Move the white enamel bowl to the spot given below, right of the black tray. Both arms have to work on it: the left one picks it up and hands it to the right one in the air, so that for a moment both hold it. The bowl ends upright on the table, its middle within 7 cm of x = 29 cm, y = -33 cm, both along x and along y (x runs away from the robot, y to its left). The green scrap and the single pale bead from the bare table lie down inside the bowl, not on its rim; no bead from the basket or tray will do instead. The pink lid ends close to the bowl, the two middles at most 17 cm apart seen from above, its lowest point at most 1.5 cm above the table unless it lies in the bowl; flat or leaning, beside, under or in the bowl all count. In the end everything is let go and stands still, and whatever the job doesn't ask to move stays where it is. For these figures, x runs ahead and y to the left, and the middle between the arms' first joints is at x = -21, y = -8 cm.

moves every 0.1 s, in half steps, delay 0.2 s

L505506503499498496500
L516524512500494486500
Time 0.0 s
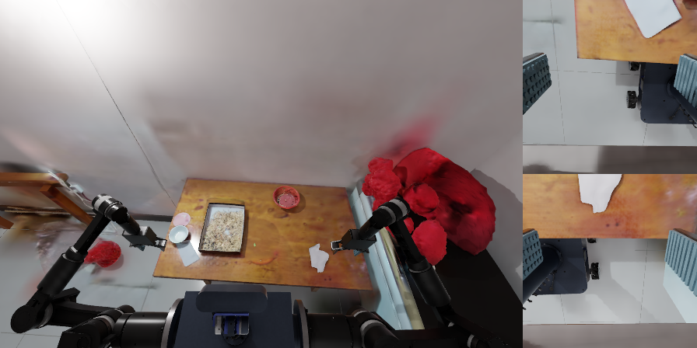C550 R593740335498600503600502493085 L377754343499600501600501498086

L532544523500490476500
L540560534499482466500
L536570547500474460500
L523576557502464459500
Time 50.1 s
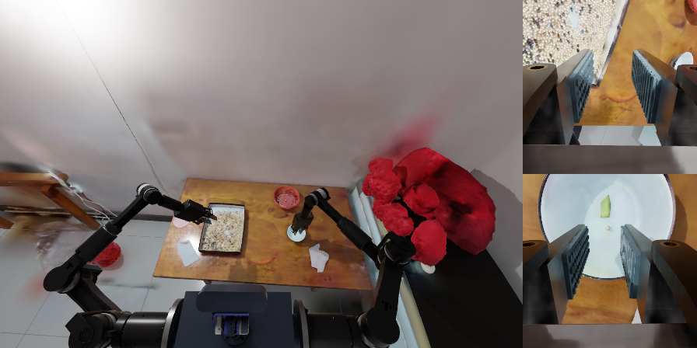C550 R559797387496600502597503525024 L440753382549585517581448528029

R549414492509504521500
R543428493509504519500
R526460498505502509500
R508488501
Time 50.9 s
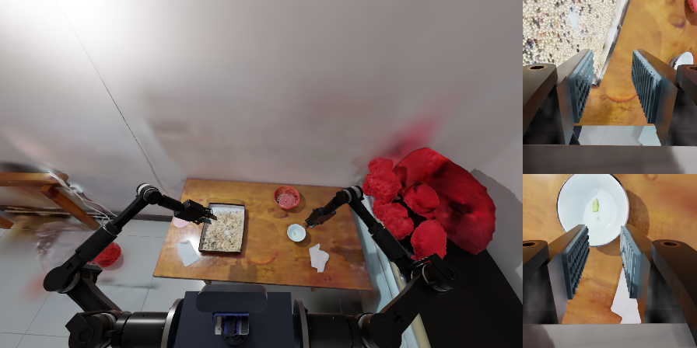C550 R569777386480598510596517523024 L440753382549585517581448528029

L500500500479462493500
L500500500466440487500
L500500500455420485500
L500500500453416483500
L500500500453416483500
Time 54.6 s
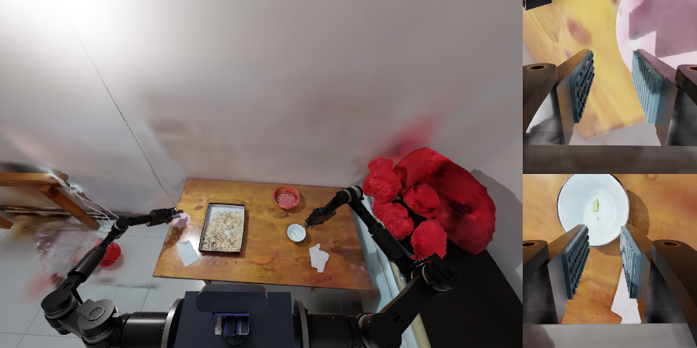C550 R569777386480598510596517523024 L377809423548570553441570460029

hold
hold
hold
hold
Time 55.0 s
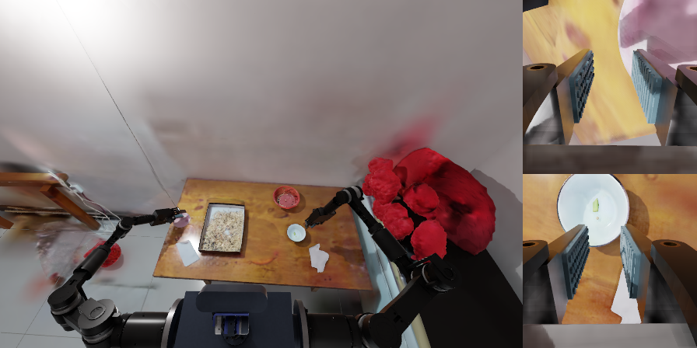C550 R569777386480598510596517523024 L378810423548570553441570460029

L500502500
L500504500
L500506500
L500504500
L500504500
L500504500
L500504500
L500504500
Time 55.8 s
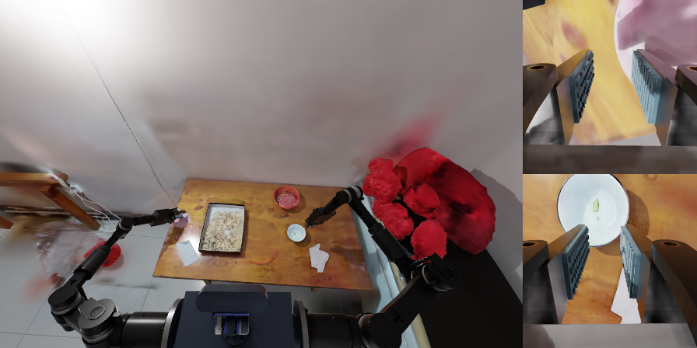C550 R569777386480598510596517523024 L377811423547570553441570460029

L500506500
L502506500
L500504500
L500504500
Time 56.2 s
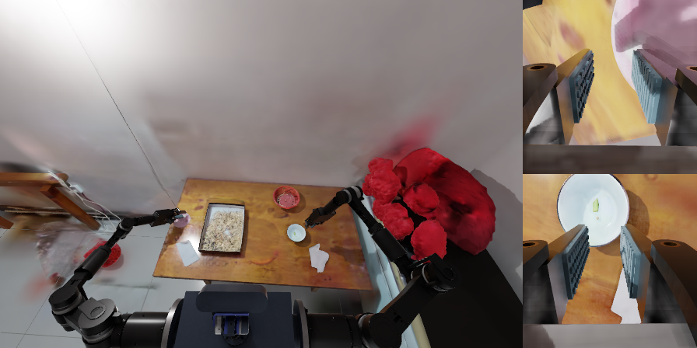C550 R569777386480598510596517523024 L377812423547570553441570460029

L500506500
L500506500
L500506500
L500500500
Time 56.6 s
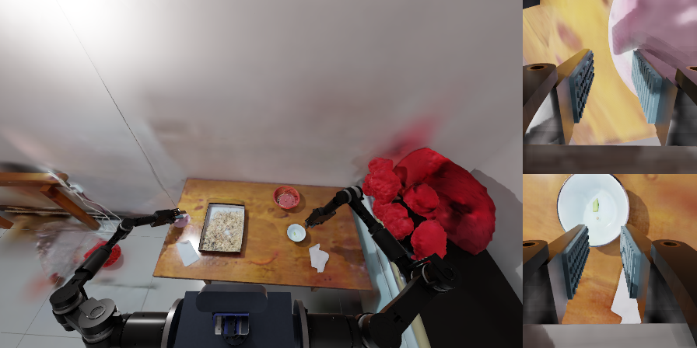C550 R569777386480598510596517523024 L377812423548570554442571460029

L500500500
L500500500
L500498498
L500496498
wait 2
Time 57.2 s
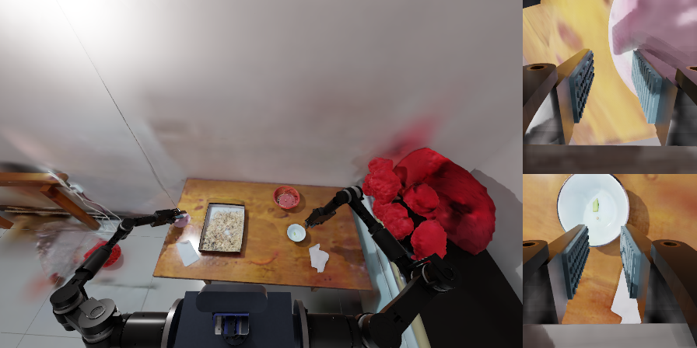C550 R569777386480598510596517523024 L378812423548570554441571460029

hold
L500504500
L500504500
L493502491
L483502482
L481500479
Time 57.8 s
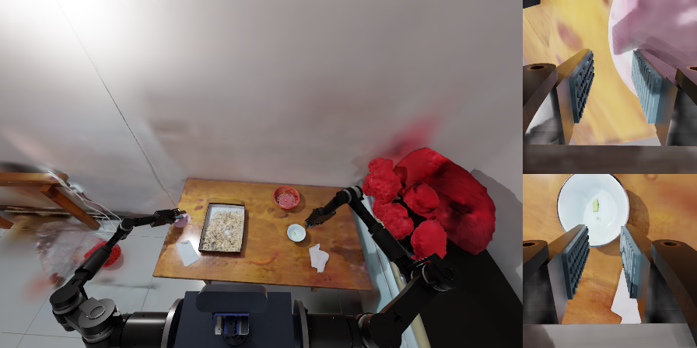C550 R569777386480598510596517523024 L377812423548570554442571460029

L481500481
L481502483
L485502484
L485500484
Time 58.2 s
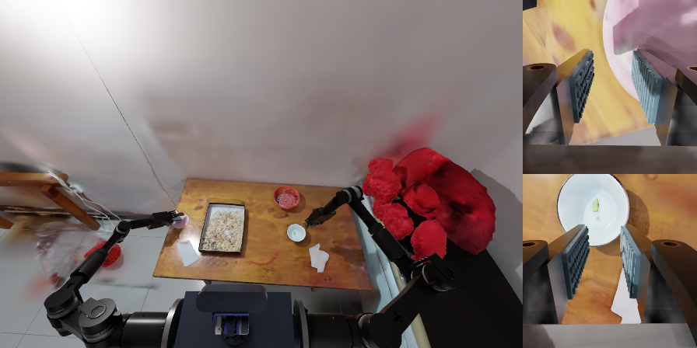C550 R569777386480598510596517523024 L374812419548570554442571460029

L486500486
L488502488
L490500487
L490500489
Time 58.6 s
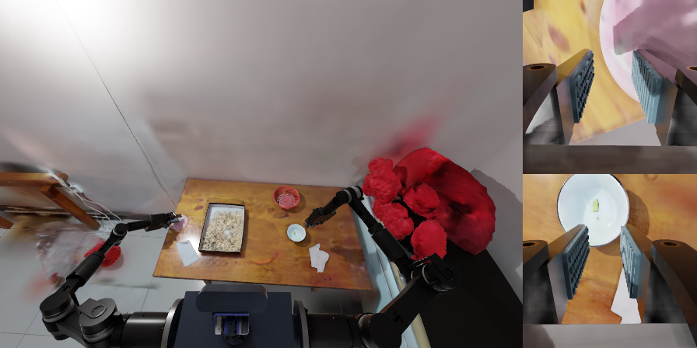C550 R569777386480598510596517523024 L371812416548570554442571460029

L491502491
L493500491
L493500493
L493500493
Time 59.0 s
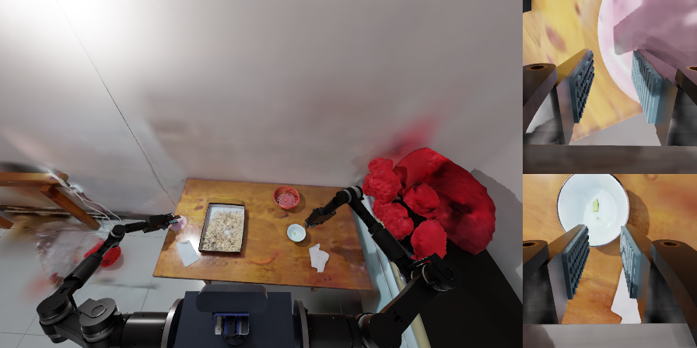C550 R569777386480598510596517523024 L370812414548570554442571460029

L495500493
L493502495
L495502495
L497500494
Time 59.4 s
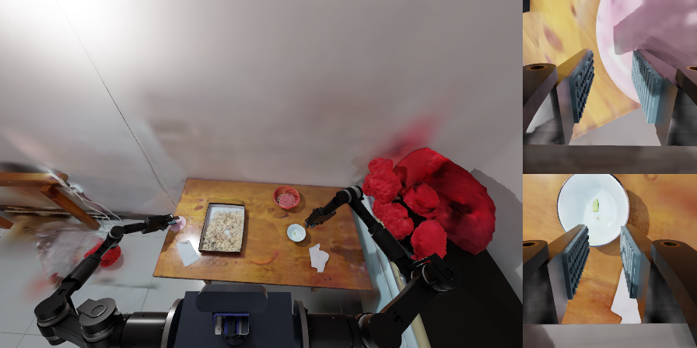C550 R569777386480598510596517523024 L369812413548570554442571460029

L495500495
L495502497
L495500497
L495500497
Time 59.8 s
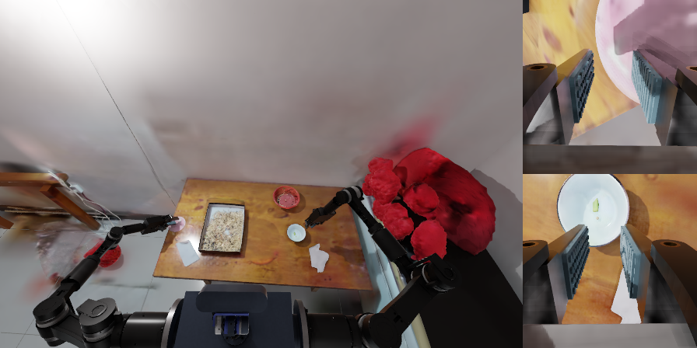C550 R569777386480598510596517523024 L368812412548570554442571460029

L497500496
L497500496
L495502495
L495502495
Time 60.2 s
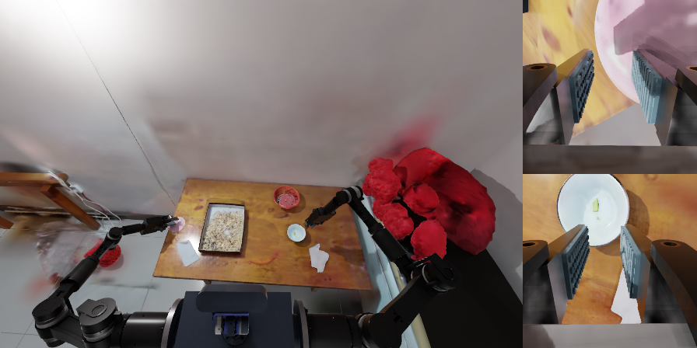C550 R569777386480598510596517523024 L367812411548570554442571460029

L495500497
L497500496
hold
hold
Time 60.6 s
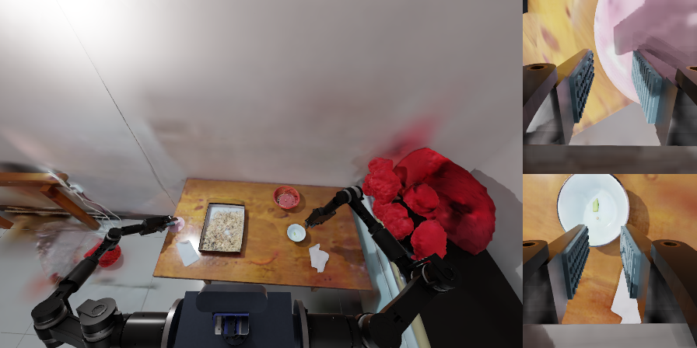C550 R569777386480598510596517523024 L366812411548570554442571460029

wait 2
L493500495
L489500492
L486500490
L486500490
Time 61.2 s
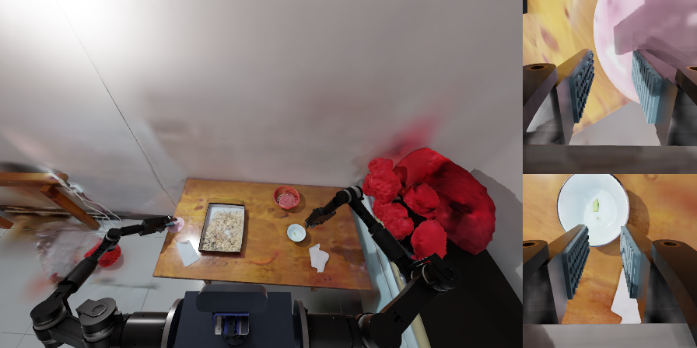C550 R569777386480598510596517523024 L365812410548570554442571460029

L487486492503500495500
L489468494507500491500
L485468492512500484500
L480476491517500479500
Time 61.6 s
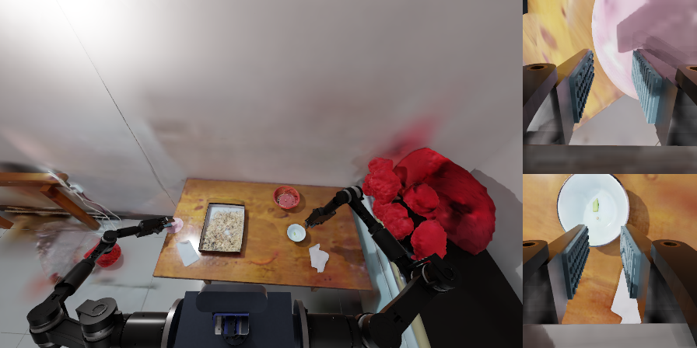C550 R569777386480598510596517523024 L362810408550567555443573462029

L476480489518498475500
L478478489518498473500
L482482491515498478500
L487486492513500482500
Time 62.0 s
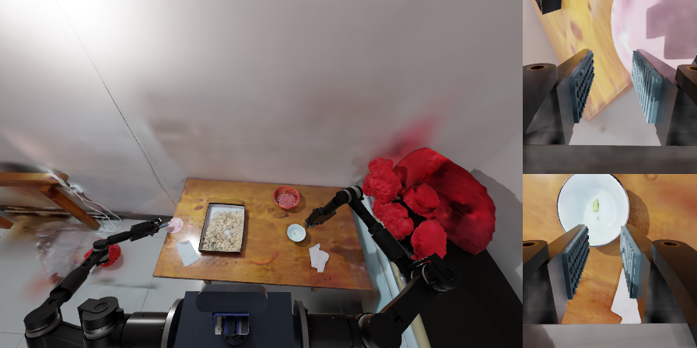C550 R569777386480598510596517523024 L357804406560550563456586474029

L491492495507500491500
hold
hold
hold
